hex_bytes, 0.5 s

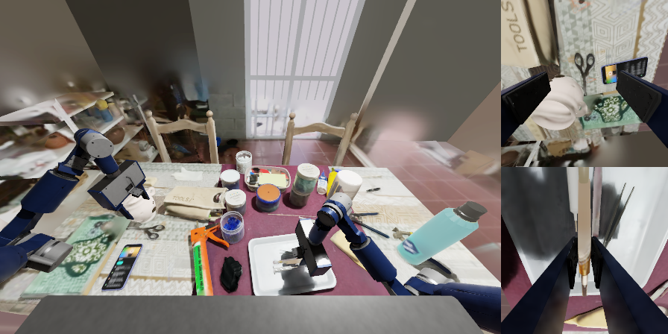R 205 675 256, -1 100 3, -12 -3 99, 14. L -440 522 393, 0 100 1, -15 1 -99, 86. Base. Camera 719, 0 63 78, 100 -1 0

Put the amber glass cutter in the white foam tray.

7EA5AE7EF84A7E97DFFFF800800800800800800000800800800
